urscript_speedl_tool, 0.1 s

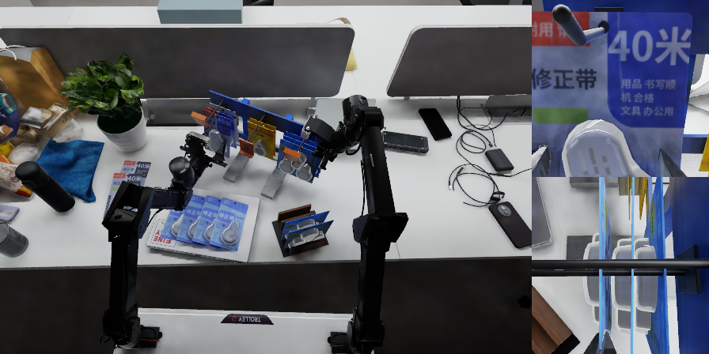R 155 769 573, -49 84 22, 43 2 90, 2. L -160 843 689, 42 -7 90, 91 1 -42, 69. Camera 987, 1 84 54, 100 -1 0

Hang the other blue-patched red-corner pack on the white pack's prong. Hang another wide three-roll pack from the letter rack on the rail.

speedl(in_tool([0.000, 0.000, 0.000, 0.00, 0.00, 0.00]), a=5) # right
rq_move(206) # right
speedl(in_tool([0.000, 0.000, 0.000, 0.00, 0.00, 0.00]), a=5) # left
rq_move(0) # left
